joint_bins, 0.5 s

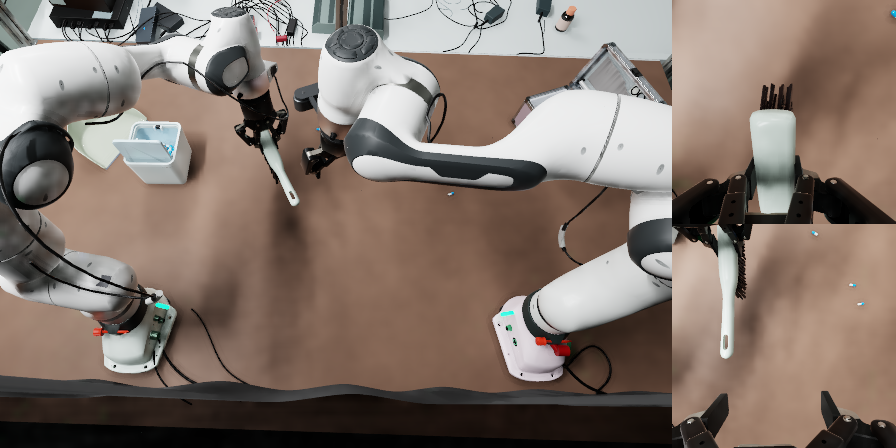R joints 21 1 45 -101 -4 106 43, 246 5 387, 8 4 -100, 43 -90 0, 90. L joints -9 6 -26 -119 -11 116 -56, 405 187 224, -24 -11 -97, 43 -90 -1, 37. Camera -214 8 1131, 40 0 -91, 2 -100 1

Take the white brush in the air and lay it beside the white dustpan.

128 128 128 128 128 128 128 255 129 137 132 139 134 122 138 0
